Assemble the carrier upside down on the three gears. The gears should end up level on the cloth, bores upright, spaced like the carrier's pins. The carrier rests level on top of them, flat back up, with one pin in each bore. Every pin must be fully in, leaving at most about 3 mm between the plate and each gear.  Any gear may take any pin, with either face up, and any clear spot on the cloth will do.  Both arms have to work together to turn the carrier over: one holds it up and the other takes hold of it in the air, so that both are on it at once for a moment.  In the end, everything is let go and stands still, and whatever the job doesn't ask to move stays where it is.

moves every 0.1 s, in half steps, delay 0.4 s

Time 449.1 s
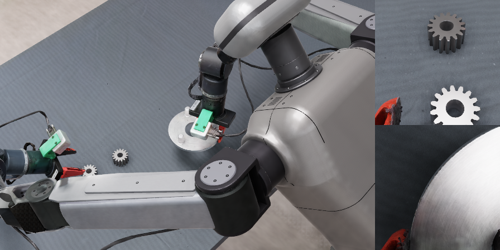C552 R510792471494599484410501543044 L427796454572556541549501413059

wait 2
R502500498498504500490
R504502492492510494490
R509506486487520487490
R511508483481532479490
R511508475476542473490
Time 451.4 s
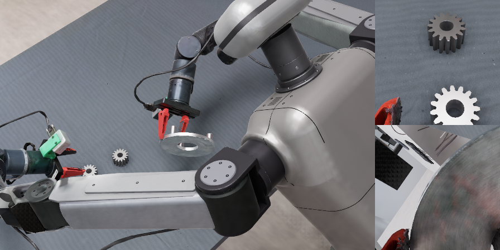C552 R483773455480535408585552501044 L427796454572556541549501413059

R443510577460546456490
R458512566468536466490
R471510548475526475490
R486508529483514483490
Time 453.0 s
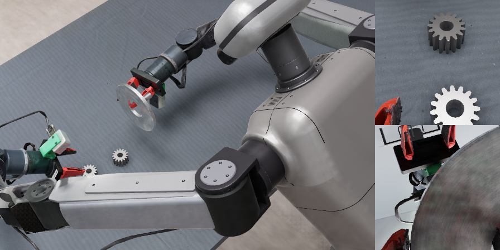C552 R455773484433518427568474431044 L427796454572556541549501413059

L543488525530506494500
L560480530543504492500
L573476524547500489500
L581466519549498487500
L581458513549494487500
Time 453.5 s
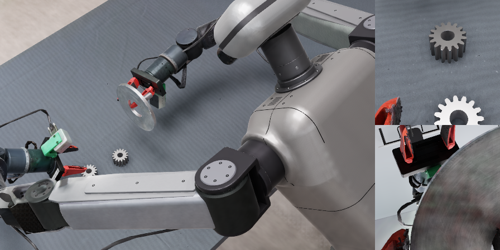C552 R456773484434517427568474432044 L430794456574552543546508412059

L582452507545490485500
L574452498537486486500
L564458494529484488500
L553464489521486489500
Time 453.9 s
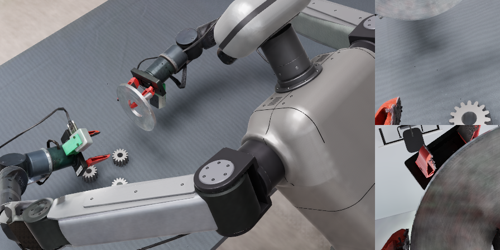C552 R456773484434517427568474432044 L445787462577528557547535419059

L539474488513488491500
L523486491506492494500
L506496496
hold
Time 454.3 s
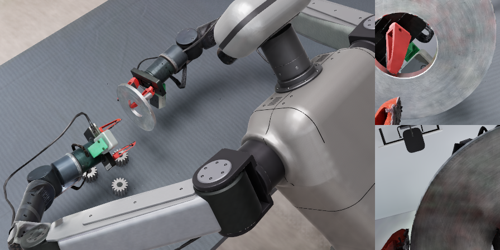C552 R456773484434517427568474432044 L460777464573505568557551435059

hold
hold
hold
hold
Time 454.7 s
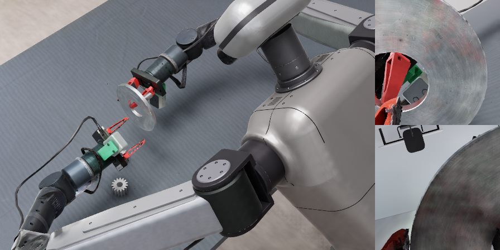C552 R456773484434517427568474432044 L464774462571499571561552440059

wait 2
L508502504
L515504511
L519502513
L519502513
L519502513
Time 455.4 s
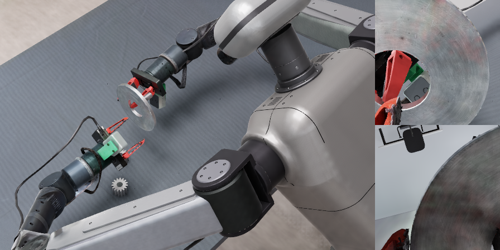C552 R456773484434517427568474432044 L464774463570499571561552440059

L514502509
L512500509
L511500511
L513498511
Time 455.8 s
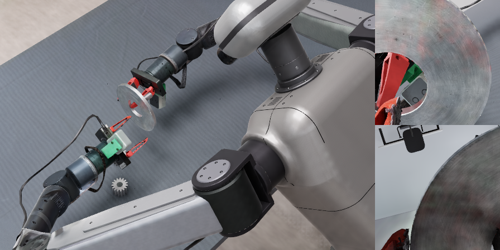C552 R456773484434517427568474432044 L466775464569500572562552441059

L513498511
L511500511
L512500509
L512500509
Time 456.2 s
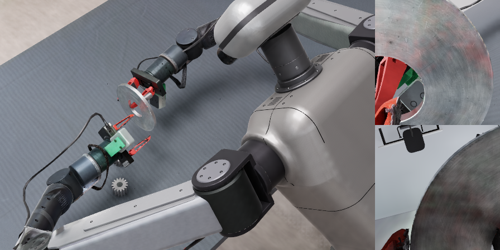C552 R456773484434517427568474432044 L467775466569500572562551441059

L510500507
L510500507
L508500506
L508500506
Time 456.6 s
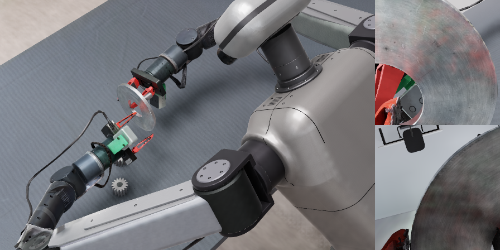C552 R456773484434517427568474432044 L469775467569500572562552441059

L508500506
L508500506
L508500504
L508500504
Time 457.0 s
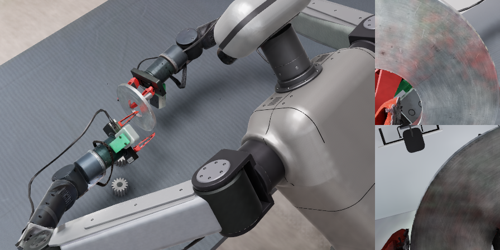C552 R456773484434517427568474432044 L470775468570500572562552441059

L508500506
L508500506
L510500507
L508500504
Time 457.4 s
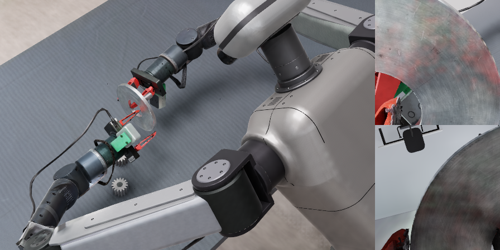C552 R456773484434517427568474432044 L470775469569500572562552441059

L508498504
L506500504
L506500502
L504500502
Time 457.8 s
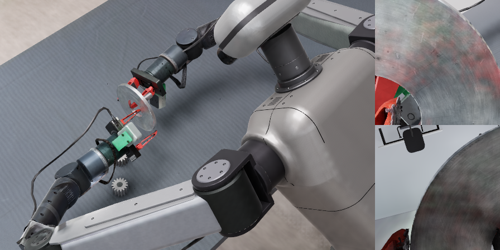C552 R456773484434517427568474432044 L471775470569500572562552441059

hold
hold
hold
hold
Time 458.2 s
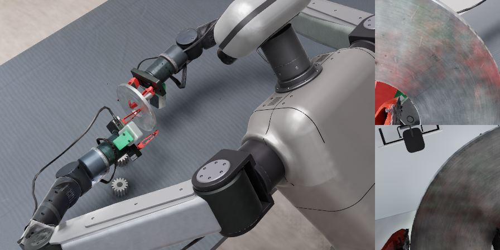C552 R456773484434517427568474432044 L472775470570499572562552441059

hold
L502500500
L504500500
L504500500500498500460
L502500500500498500460
L500500500500500500460
L500498500500500500460
L500498500500500500460
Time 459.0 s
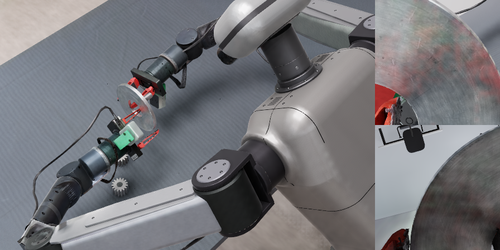C552 R456773484434517427568474432044 L472775471570499572562552441053

L498500500500500500460
hold
hold
hold
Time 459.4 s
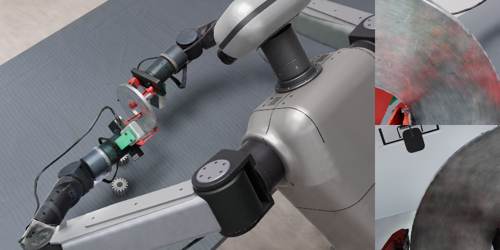C552 R456773484434517427568474432044 L473775471569499572562552441044

hold
R498500500500500502517
R498500500500500500517
R500502500500500500514
R502506502 L504490498
R502508502 L504486500
R502506502 L504488500
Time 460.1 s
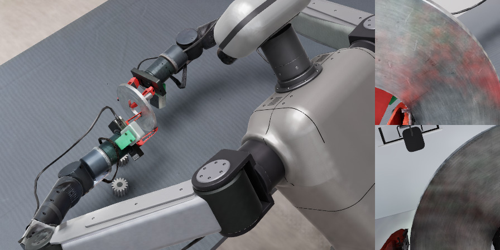C552 R455772484434517427568473432051 L472776471569500573562551441044

R502504502 L502494500
R509504511
R517504519
R523504525
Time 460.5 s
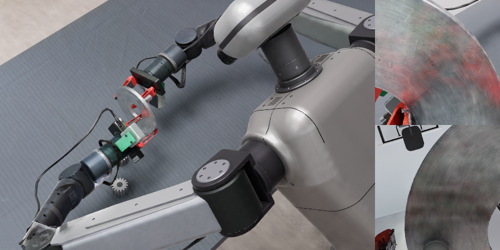C552 R455772484434516427568473432059 L472776470569500573563550441044

R524502527
R524502527
R524502527
R524502527
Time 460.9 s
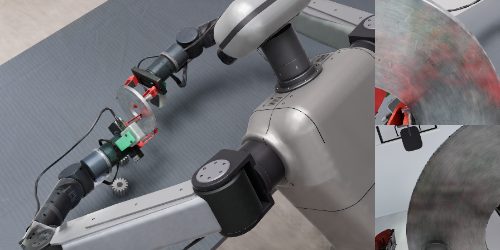C552 R457772485434517426569474432059 L473776470569500572562551441044

R524502527
R515514519510494499500
R507526512518486499500
R498524508518486499500
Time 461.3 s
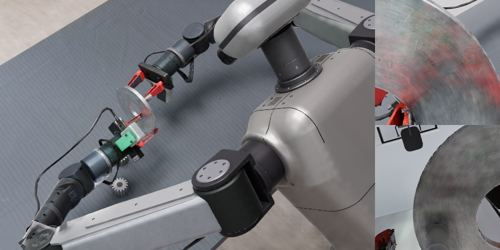C552 R461772489434517427569474432059 L473776470569500572562551441044

R492520500518486499500
R492522496520484499500
R492520498518486499500
R492516498516488499500
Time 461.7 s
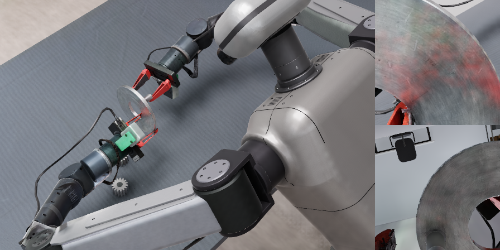C552 R465776493439523424573478435059 L473776470569500572562551441044

R494516498514488499500
R494514500514488501500
R492512500512490501500
R492512498512490501500
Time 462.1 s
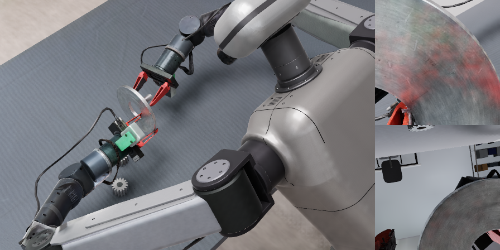C552 R465781493447533422579486440059 L473776470569500572562551441044

R494512498512490501500
R494510498510492501500
R494508498508492500500
R496508498508492500500
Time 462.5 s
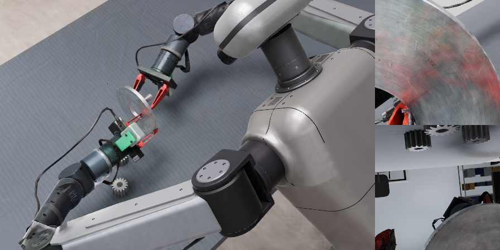C552 R464785493453541422583491445059 L473776470569500572562551441044

R496506498508494500500
R496502498506496500500
R496504500506496500500
R496504500506496498500
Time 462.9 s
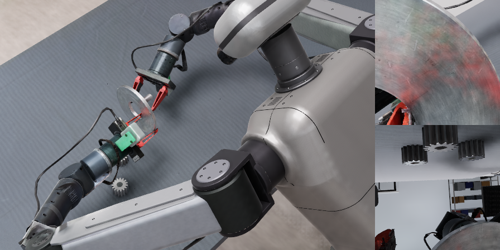C552 R464788493458546422586494450059 L473776470569500572562551441044

R496504500504496498500
R496502498504496500500
R496504500
R496502500504496500500
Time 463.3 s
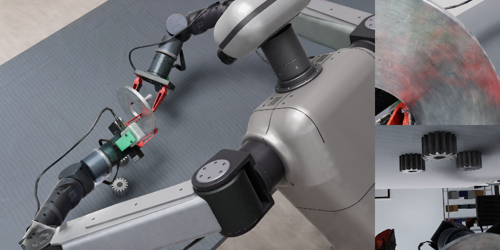C552 R464789493460550423588496452059 L473776470569500572562551441044

R498504500504496500500
R496502498506496500500
R496502498
R496502500504498500500
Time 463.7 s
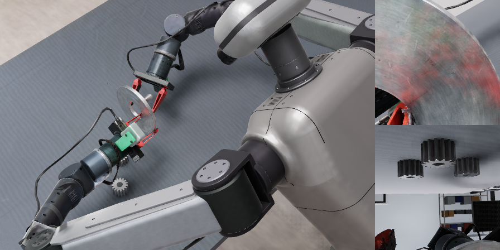C552 R464790493462552423589497454059 L473776470569500572562551441044

R498504500504496500500
R498504500
R496502500504498500500
R496502500504498500500
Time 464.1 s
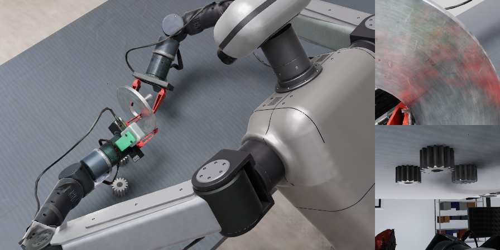C552 R464791493464554424590498456059 L473776470569500572562551441044

hold
hold
hold
hold
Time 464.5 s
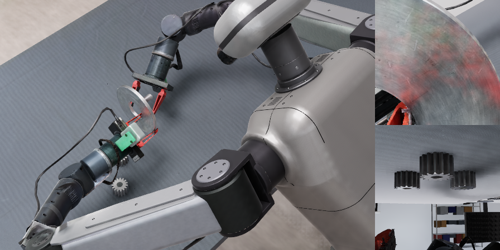C552 R464793494466556425591499458059 L473776470569500572562551441044

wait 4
L502498500500502502490
L506496496502506504490
L514492493506510508490
L523490487507516512490
L529490482509522517490
